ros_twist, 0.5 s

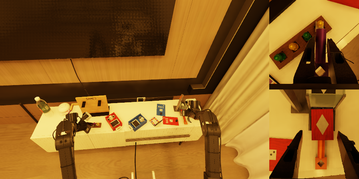R 544 -410 78, 65 -6 -76, -10 -99 0, 49. L 467 347 74, 53 -48 -70, -67 -74 -1, 16. Camera -51 62 965, 70 -5 -71, -6 -100 1

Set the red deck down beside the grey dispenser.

right_twist: {linear: {x: 0.010, y: 0.000, z: 0.008}, angular: {x: 0.00, y: -0.09, z: 0.00}}
right_gripper: {position: 0.062}
left_twist: {linear: {x: 0.000, y: 0.000, z: 0.000}, angular: {x: 0.00, y: 0.00, z: 0.00}}
left_gripper: {position: 0.000}
